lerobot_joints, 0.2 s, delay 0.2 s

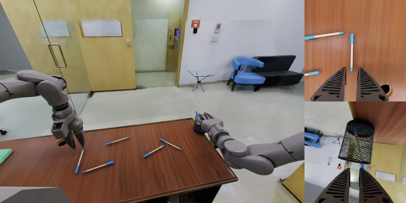R joints 0 -61 -146 -108 -117 -40 62, 387 -294 128, 98 -2 -18, -1 98 -19, 26. L joints 20 72 70 -83 22 -67 -74, 202 410 62, 1 0 -100, -22 97 0, 35. Base. Camera -237 23 589, 86 0 -51, 0 -100 0
{"right_j1.pos": -0.2, "right_j2.pos": -60.9, "right_j3.pos": -146.2, "right_j4.pos": -108.4, "right_j5.pos": -117.1, "right_j6.pos": -40.5, "right_j7.pos": 62.1, "right_grip.pos": 22, "left_j1.pos": 20.3, "left_j2.pos": 72.3, "left_j3.pos": 70.4, "left_j4.pos": -83.0, "left_j5.pos": 22.2, "left_j6.pos": -66.5, "left_j7.pos": -73.7, "left_grip.pos": 29, "forward.pos": 0.0, "left.pos": 0.0, "turn_left.pos": 0.0}

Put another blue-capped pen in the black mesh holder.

{"right_j1.pos": 5.3, "right_j2.pos": -65.1, "right_j3.pos": -149.5, "right_j4.pos": -114.2, "right_j5.pos": -117.3, "right_j6.pos": -36.4, "right_j7.pos": 59.3, "right_grip.pos": 30, "left_j1.pos": 20.3, "left_j2.pos": 72.3, "left_j3.pos": 70.4, "left_j4.pos": -83.0, "left_j5.pos": 22.2, "left_j6.pos": -66.5, "left_j7.pos": -73.7, "left_grip.pos": 30, "forward.pos": -0.1, "left.pos": 0.0, "turn_left.pos": 0.0}
